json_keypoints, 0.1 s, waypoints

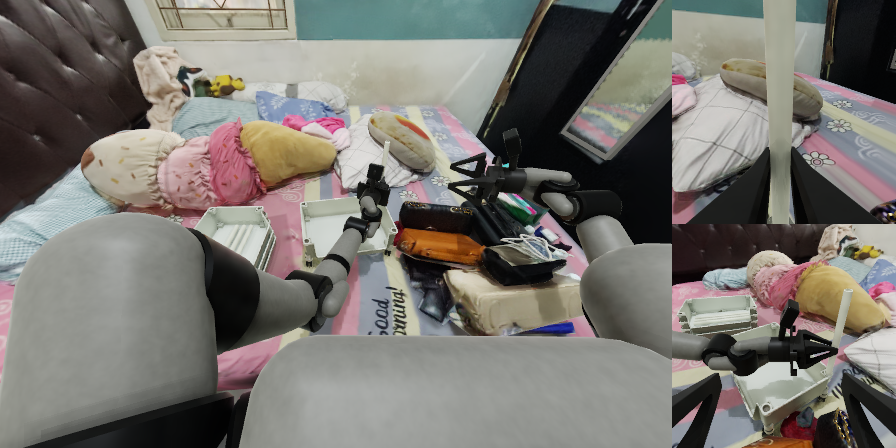R 533 -226 328, 37 91 -15, 93 -38 -1, 89. L 703 -88 199, 91 -41 4, -41 -91 0, 14. Base. Camera 65 61 644, 69 0 -72, 1 -100 0
{"right": {"points": [488.2, -336.1, 346.5, 482.4, -205.6, 328.3, 583.6, -247.0, 327.6]}, "left": {"points": [593.9, -38.2, 194.7, 696.2, -103.1, 199.1, 710.2, -72.1, 199.0]}, "base": [0.0, 0.0, 0.000]}

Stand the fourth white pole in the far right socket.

{"right": {"points": [488.8, -336.3, 345.7, 482.3, -205.8, 328.2, 583.7, -246.6, 327.2]}, "left": {"points": [590.9, -38.1, 185.0, 690.0, -110.3, 187.5, 710.5, -65.0, 187.1]}, "base": [0.0, 0.1, 0.001]}
